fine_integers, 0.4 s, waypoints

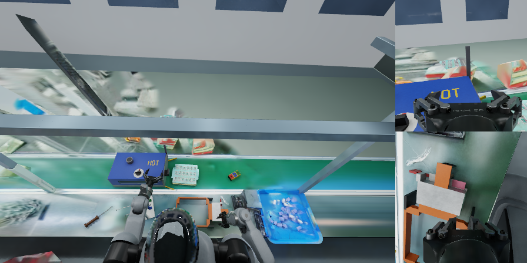R 213 -225 115, 13 29 -95, -96 -19 -19, 28. L 541 233 210, 96 -12 -26, -13 -99 -3, 102. Camera -62 -48 1348, 66 -2 -75, 0 -100 3
21293,-22502,11549,-22036,17626,1183,2845,54098,23339,20990,24475,-1955,18723,10180

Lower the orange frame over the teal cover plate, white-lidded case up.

19492,-21325,9910,-20333,20188,3407,2817,54098,23339,20990,24475,-1955,18723,10180
